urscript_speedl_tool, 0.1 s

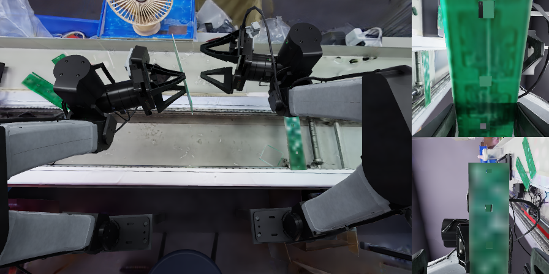R 13 378 296, -99 0 11, 0 100 -3, 83. L -46 389 248, 96 3 28, 1 -100 5, 45. Camera 682, 3 95 31, 100 -3 0

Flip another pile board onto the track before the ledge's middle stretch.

speedl(in_tool([0.000, 0.000, 0.000, -0.04, 0.01, 0.00]), a=5) # right
rq_move(38) # right
speedl(in_tool([0.001, 0.006, 0.001, -0.01, -0.02, -0.02]), a=5) # left
rq_move(150) # left
